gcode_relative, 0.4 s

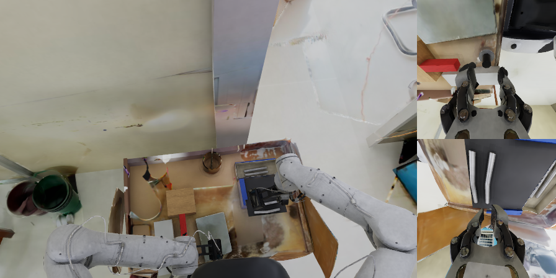R 394 -257 119, -14 -1 -99, 98 12 -14, 15. L 212 98 77, 0 1 -100, -100 -3 0, 45. Camera 185 26 1280, 38 -3 -93, -8 -100 0

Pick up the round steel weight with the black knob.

T1 G91 G1 X-0.9 Y19.6 Z9.5 A1.1 B-3.3 C36.9 S15.0
T2 G91 G1 X2.9 Y-1.2 Z-46.0 A0.0 B-0.2 C0.1 S46.3
